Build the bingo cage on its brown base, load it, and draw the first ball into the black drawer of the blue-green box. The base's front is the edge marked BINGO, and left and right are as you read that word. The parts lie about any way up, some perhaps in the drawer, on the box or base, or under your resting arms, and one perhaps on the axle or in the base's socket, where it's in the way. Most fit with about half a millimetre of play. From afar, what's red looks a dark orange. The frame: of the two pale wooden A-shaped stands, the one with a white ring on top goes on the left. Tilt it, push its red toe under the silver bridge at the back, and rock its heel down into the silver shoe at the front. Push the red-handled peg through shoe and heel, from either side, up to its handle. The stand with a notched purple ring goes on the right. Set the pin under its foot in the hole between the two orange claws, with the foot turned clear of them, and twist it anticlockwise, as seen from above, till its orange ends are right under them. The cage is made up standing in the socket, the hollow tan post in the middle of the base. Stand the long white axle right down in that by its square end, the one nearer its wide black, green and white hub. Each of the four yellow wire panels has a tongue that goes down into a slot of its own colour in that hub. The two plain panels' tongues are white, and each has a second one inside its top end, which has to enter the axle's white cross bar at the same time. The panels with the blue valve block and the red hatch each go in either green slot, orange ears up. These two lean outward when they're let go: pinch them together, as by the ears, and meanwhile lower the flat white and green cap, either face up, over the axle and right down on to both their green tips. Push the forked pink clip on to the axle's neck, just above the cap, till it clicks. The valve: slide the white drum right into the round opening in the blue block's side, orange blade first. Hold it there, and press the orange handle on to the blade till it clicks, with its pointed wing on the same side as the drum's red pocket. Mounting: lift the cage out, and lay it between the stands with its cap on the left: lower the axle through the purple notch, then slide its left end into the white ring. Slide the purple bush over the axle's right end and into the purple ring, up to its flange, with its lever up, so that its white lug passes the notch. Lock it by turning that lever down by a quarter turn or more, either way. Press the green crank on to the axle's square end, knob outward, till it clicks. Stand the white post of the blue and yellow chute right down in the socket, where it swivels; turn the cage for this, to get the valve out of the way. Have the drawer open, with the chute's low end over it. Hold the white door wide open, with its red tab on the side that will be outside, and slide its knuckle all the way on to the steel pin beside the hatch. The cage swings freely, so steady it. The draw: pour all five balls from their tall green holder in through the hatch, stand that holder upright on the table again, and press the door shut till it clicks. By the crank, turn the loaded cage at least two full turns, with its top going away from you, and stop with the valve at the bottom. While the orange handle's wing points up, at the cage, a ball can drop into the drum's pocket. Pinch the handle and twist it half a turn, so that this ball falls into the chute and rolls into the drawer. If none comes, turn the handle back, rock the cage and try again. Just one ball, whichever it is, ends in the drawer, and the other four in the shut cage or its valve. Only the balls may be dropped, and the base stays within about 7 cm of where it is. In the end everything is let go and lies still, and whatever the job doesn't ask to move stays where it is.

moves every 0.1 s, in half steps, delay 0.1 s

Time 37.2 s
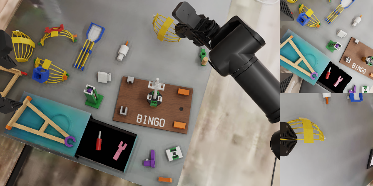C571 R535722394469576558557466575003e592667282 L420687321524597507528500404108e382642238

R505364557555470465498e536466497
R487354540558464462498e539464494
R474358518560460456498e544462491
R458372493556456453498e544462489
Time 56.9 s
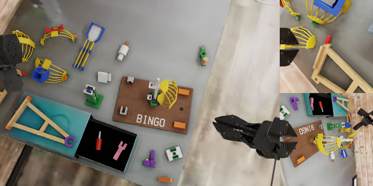C571 R556709302430558543553500585009e645638206 L387737375477583551403488478009e414639276

L499506502
L501506502
L499506504
L499506504
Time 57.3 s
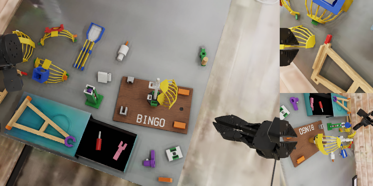C571 R556709302430558543553500585009e645638206 L387738375477583551403488478009e415641277

L499506504
L499506502
L499506502
L499506504
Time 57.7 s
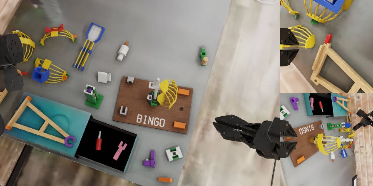C571 R556709302430558543553500585009e645638206 L386739376477583551403488477009e416642278

L499506504
L499506504
L499506504
L501504502
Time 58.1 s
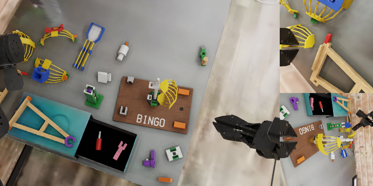C571 R556709302430558543553500585009e645638206 L386741377477583551403488477009e417644279

hold
hold
hold
L500500500500500500491
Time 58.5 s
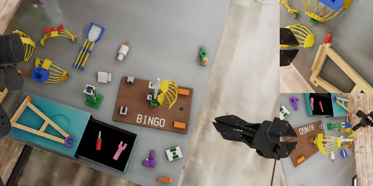C571 R556709302430558543553500585009e645638206 L386741377477583551403488477009e418644279

L500500500500500500491
hold
hold
hold
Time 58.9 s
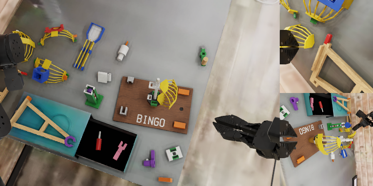C571 R556709302430558543553500585009e645638206 L386741377477583551403488477002e418644279

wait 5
L499458502e495474495
L499382502e490428485
L496356505e489416480
L496412507e493452488
L496480499
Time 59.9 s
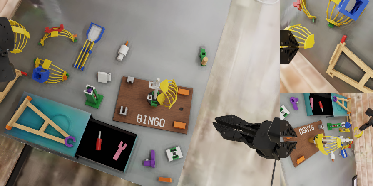C571 R556709302430558543553500585009e645638206 L387722378478583552403488478002e416634277

L495504495
L497502497
hold
L496498499
